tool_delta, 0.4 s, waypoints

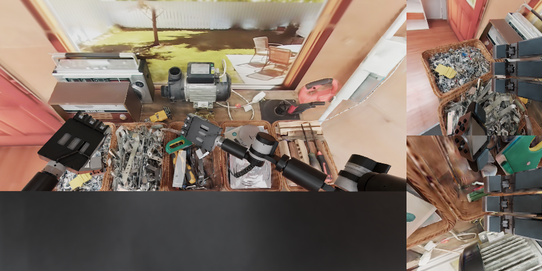R -2 807 401, 34 86 39, 41 24 -88, 17, tips -111 -69 128, -92 -89 120, -68 -108 122, -47 -128 116. L -349 609 238, -38 92 -5, -34 -9 94, 41, tips -112 65 131, -107 111 131, -84 131 131, -61 150 124. Base. Head 0 63. Camera 864, 1 89 45, 100 -1 0

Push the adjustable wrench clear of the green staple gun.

R504500504499501500499t500500500i500500501m500500500 L500500500500500500499t500500500i500500500m500500500r500500500
